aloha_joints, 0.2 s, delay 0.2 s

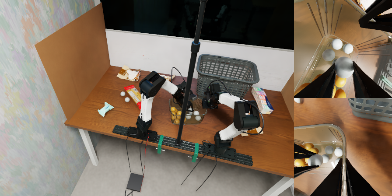R joints 20 71 41 -28 -5 7, 282 -136 122, 47 25 -85, 27 -95 -13, 7. L joints -39 96 51 -15 26 1, 254 -44 91, 10 -62 -77, -75 -56 35, 33. Camera -691 41 1022, 71 18 -68, 25 -97 0
[-0.689, 1.671, 0.893, -0.254, 0.455, 0.016, 0.34, 0.346, 1.231, 0.715, -0.497, -0.083, 0.122, 0.07]

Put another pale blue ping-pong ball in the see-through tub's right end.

[-0.721, 1.726, 0.876, -0.180, 0.433, -0.027, 0.27, 0.345, 1.239, 0.719, -0.510, -0.081, 0.119, 0.00]
